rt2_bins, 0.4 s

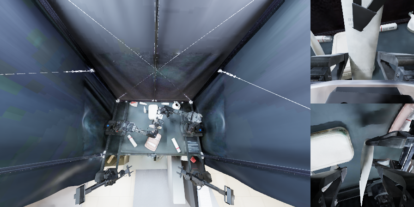R 114 -29 196, -15 38 -91, -97 12 21, 60. L 83 -19 141, 94 -9 -34, -13 -99 -11, 45. Camera -226 8 1254, 44 -1 -90, 1 -100 2

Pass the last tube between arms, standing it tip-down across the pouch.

0 127 128 128 128 129 129 255 128 128 128 128 128 128 255
